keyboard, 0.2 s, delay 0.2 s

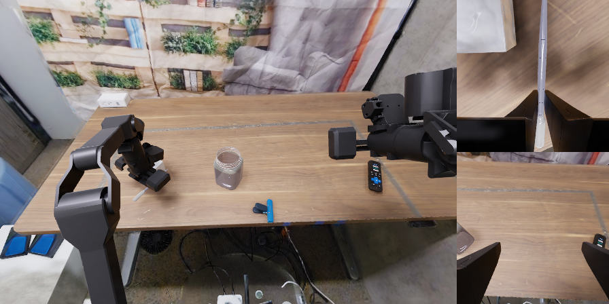R 283 337 360, -5 65 76, 100 -1 7, 86. L -276 577 413, 1 100 -3, 84 -2 -54, 4. Camera 626, -1 72 70, 100 2 0

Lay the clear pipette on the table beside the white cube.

L> a4 f3 w6 e2 x4
